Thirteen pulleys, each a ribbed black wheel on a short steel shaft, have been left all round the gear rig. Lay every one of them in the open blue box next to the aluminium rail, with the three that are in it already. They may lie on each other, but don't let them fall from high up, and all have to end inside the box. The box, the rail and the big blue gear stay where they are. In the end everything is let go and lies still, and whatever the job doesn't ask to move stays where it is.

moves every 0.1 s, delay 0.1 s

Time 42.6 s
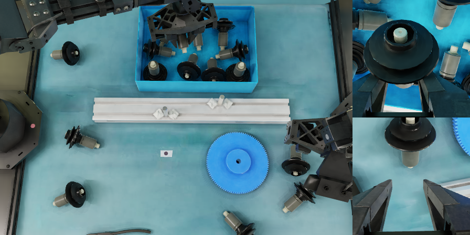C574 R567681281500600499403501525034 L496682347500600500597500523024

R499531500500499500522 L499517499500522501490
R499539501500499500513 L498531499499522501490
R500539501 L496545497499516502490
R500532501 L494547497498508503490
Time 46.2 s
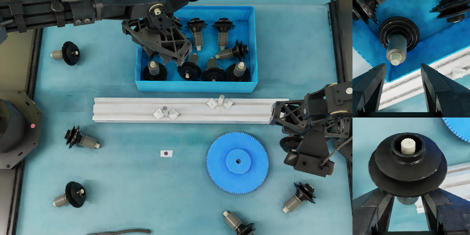C574 R560684294502600498404502528024 L480676332498600499581501441034

R459481568500511501490 L453503450500539499500
R459485569501510501490 L453506450500539499500
R458486570501510501490 L452507450500539499500
R458487570501510502490 L452508450500539499500
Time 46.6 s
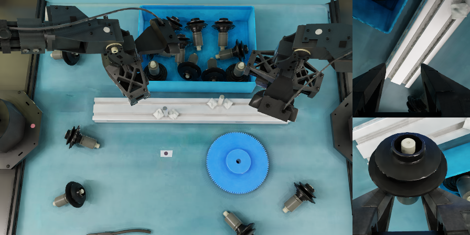C574 R547678318502600498408502540024 L463677315498600499542500409034

R459488571501510502490 L452510450500539500500
R459492570501510502490 L453510452500538500500
R459496569501509502490 L453511453500538500500
R467506555501508502490 L461509461500532500500
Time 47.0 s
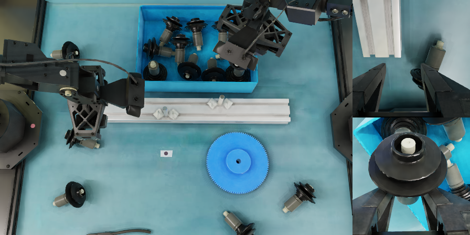C574 R531677345501600498415502552024 L444680295500600499488499401034

R475513540501506502490 L468508469500526501500
R485508521501503502490 L481506483501514501500
R489498509502502502490 L491504493501506501500
R493492503502501502490 L497503498
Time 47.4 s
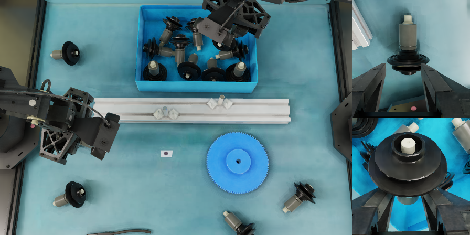C574 R527683354502600497418503557024 L436681287500600500467500406034

R493490502502500503490 L499503500
R494491502502500503490 L499503500
R494491501 L498503500
R495491501 L499502500
R496493501 L499502500
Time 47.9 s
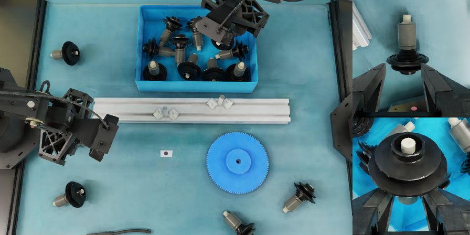C574 R526682355501600498418502557024 L436681287500600500466500406034

R497494500
R498495499
R498496499
R499497499
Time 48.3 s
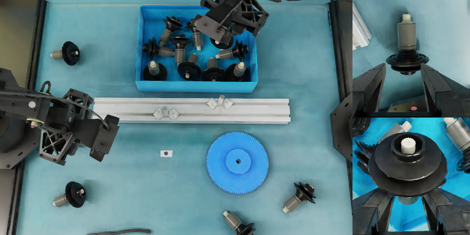C574 R525681355500600498418501557024 L436682287499600500466500406034

hold
hold
hold
hold
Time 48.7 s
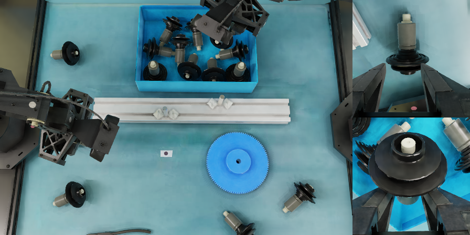C574 R525681355500600499418500557024 L436682287499600500466500406034

hold
R490516503 L500522499500499500523
R479531506500498499490 L500542499500498500523
R477538505 L500547498500498500513
R480537503 L501542499
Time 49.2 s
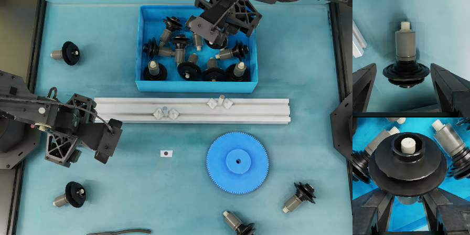C574 R519687356499600499417499556024 L436693287498600500468500405056

R486527503 L501531499
R491522503 L501522500
R496514502 L500512499
R499510501 L500505500
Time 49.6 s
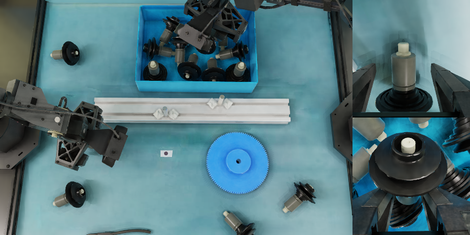C574 R515692357499600499417500556024 L436701287499600500468500405056

R501508500
R501508500
R501508500
R501505500
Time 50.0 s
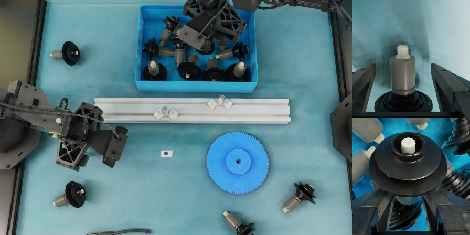C574 R515694357500600499417500556024 L436702287499600500468500405056

R501503500
hold
hold
hold
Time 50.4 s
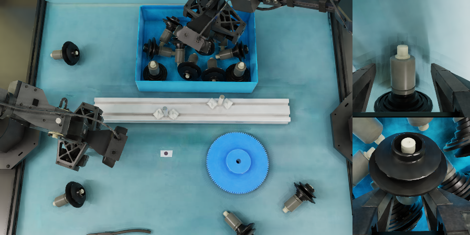C574 R515694357500600499417501556024 L436702287499600500468500405056

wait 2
R500500500500500500514 L500500500499500500460
R500500499500500500510 L500499500499500500460
R500500500500500500508 L500500500500500500460
L500500500500500500476
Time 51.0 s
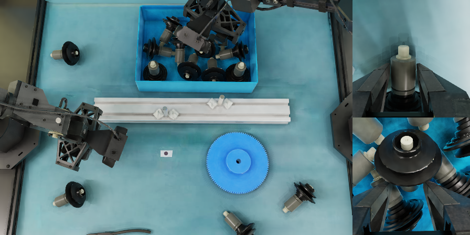C574 R515694357500600499417501556034 L436702287499600500468499405024

L500500500500500500477
L500500500500500500477
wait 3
R500478499
R500456499500501500500
R506437486500503501500 L501489503
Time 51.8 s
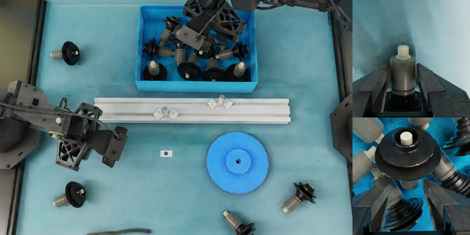C574 R516690357502600498417502556034 L436702287499600500468499405024

R511428473501504502500 L504477506
R519449450501504502500 L514465520
R528475433500503500500 L526459532
R533496425499502500500 L534462545500502498490
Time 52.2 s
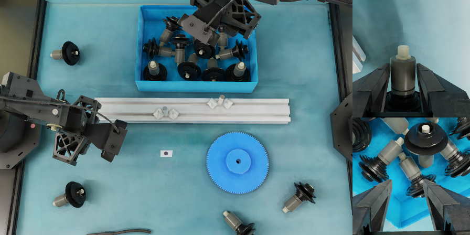C574 R520672346500600499420500560034 L437695291497600500467499406024

R534504424499503500500 L537468552500504498490
R535508425500504500500 L539474556500507498490
R535510425500503499500 L540480557500510499490
R536511426500502499500 L541483558500512499490
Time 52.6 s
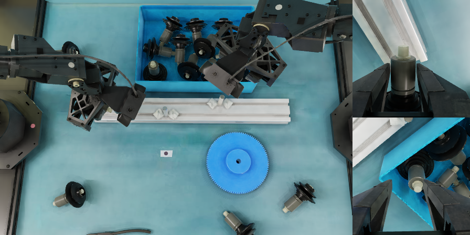C574 R531672319499600499423500564034 L448685308498600499460498408024

R536511426500502499500 L541484559500513499490
R536512427500503499500 L540483559500513499490
R536513427500503499500 L540483560501513498490
R537513427500503498500 L540483560501513498490
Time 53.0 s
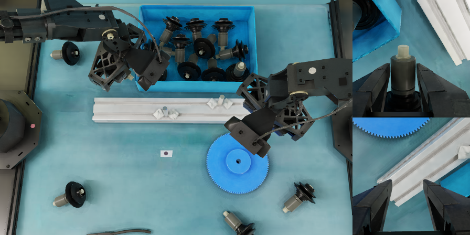C574 R543675289498600499427500569034 L463681331497600499442497418024

R537513428500502498500 L540484560501514498490
R536513429500502498500 L539487559501514498490
R536513430500502498500 L539490558500513498490
R531512441500502499500 L531499547501510498490
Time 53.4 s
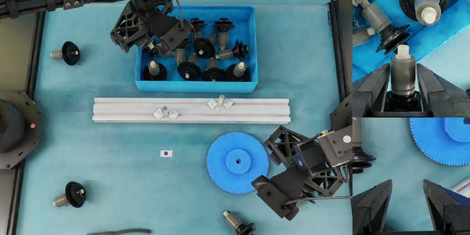C574 R554678266499600498430500572034 L474679349497600499430497429024

R526511452501501498500 L523506535501508498490
R515510475 L515502518501505498490
R506507491 L510495509501502498490
R500505500 L507491504
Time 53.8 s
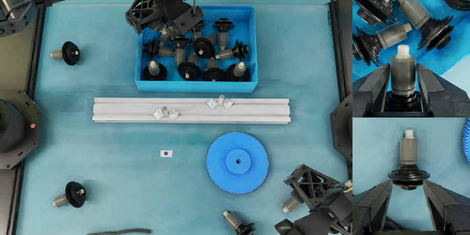C574 R562680250500600498431501572034 L480683359496600499424496435024

R499504501 L506490504501501497490
R499504501 L505489503501501497490
R499504501 L505489503501500497490
R499503502 L503491503
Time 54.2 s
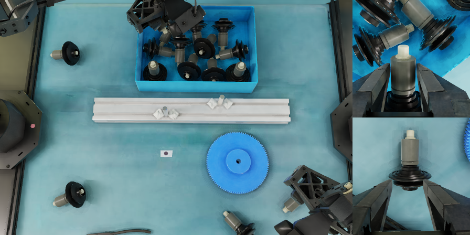C574 R562680250501600499431501573034 L481682359497600499423497436024

R499502502 L502492502
L501494501
L501495501
L501495501
L501495500
L500497500
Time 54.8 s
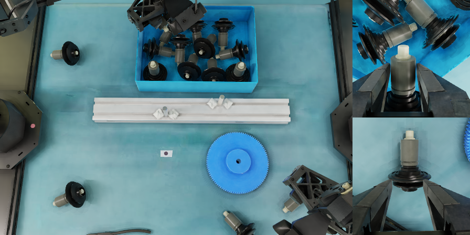C574 R562681251501600499431501573034 L481681360498600499424498435024

L500497500
hold
hold
hold
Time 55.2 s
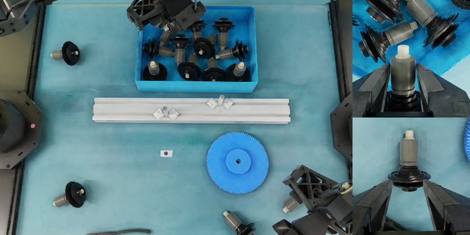C574 R562681251501600499432501573034 L481680360499600499424498435024

hold
R499521500500500500523 L500516499
R498542500500500501523 L499531499500499501490
R500549501500500500512 L498535499
R503545502 L497536497
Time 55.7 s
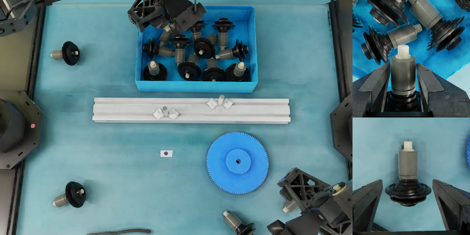C574 R561689250499600498432501573055 L482683360501600501424501435024

R504533503 L496531497498499503490
R504525503 L496527497499499503490
R504514503 L496522496499499503490
R505507504 L496519496498499503490
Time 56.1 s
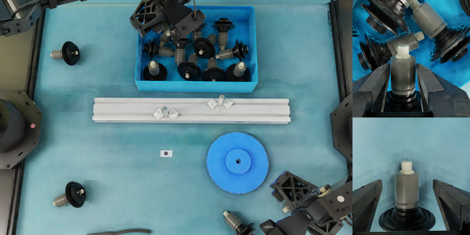C574 R560699250499600498432501573055 L482688361501600501424502435024

R505504504 L496516496498500503490
R505503504 L496516496498500504490
R505503503 L496515496498500503490
R505503503 L496515496498500503490
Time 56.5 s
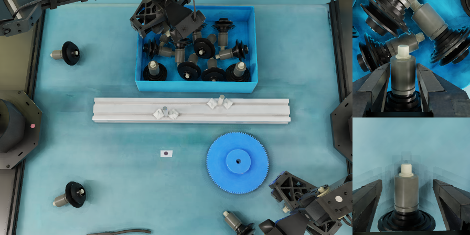C574 R560700250499600498432501573055 L482690361501600501424501435024

R504502503 L497511496
R503501501 L498507497
L499503499
hold
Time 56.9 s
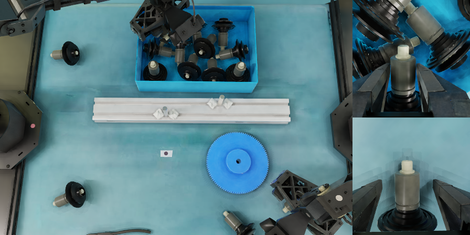C574 R561701250500600499432501573055 L481692360499600500424499435024

hold
hold
hold
R499500500500500500460 L501500499500500500514
R499500500500500500460 L500500499500500500512
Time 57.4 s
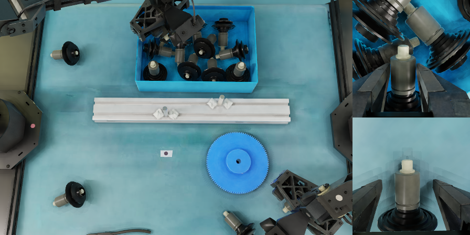C574 R561701251500600499432501573049 L481693360499600500424499435024

R499500500500500500460 L500500499500500500509
R500500500500500500477
R500500500500500500477
R500500500500500500477
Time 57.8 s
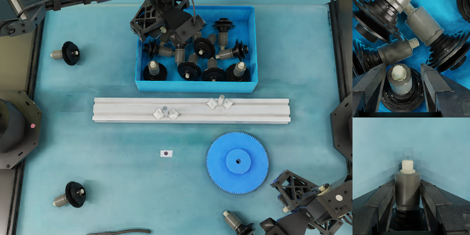C574 R561701251500600499432501573024 L481693360499600500424499435033

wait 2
L499489500500498500500
L499477500500497500500
R498487505 L494459499500493500500
R496473509 L491444500501490499500
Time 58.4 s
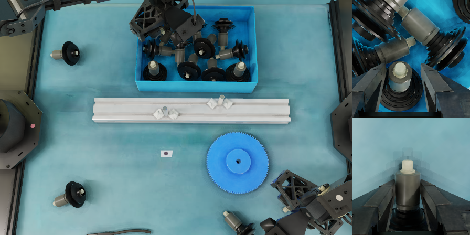C574 R561700251501600499432501573024 L480690359496600498427496432034

R487460529500503501490 L482439501502489498500
R478455545499505502490 L474442501502488497500
R471460560499518502490 L463453500502487498500
R470467566499530502490 L453465498501487499500
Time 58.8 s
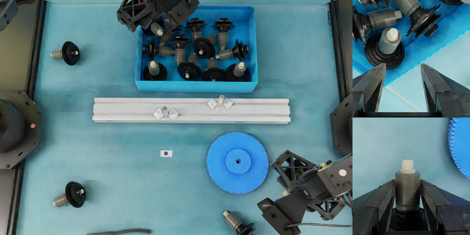C574 R558690262502600499435502576024 L474674357497600498435497424034

R471474567499539502490 L449477495501487499500
R471477565500544502490 L446485495501487499500
R471479563500546502490 L446492495501487499500
R471481563500546502490 L446497495501487499500
